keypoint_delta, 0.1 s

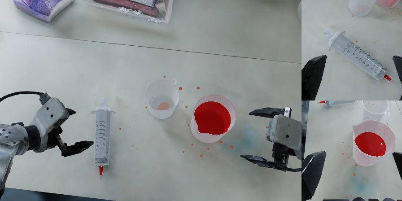R 201 751 157, -77 58 25, 26 -6 96, 82. L -158 820 187, 71 63 31, 54 -20 -82, 82. Camera 925, 0 96 29, 100 0 0

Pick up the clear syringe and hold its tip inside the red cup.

L521501484491512544459504520
